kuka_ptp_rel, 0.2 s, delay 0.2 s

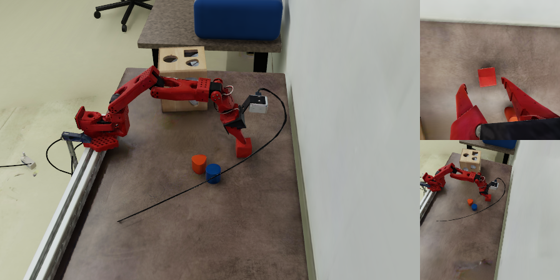R joints -2 51 -46 59 98, 338 15 64, 43 0 -90, 11 -99 6, 58. Camera 341 -739 728, -8 74 -67, 99 11 -1

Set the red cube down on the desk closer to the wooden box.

PTP_REL {A1 0.20, A2 0.49, A3 -0.68, A4 0.24, A5 0.08}
GRIP(57.2)
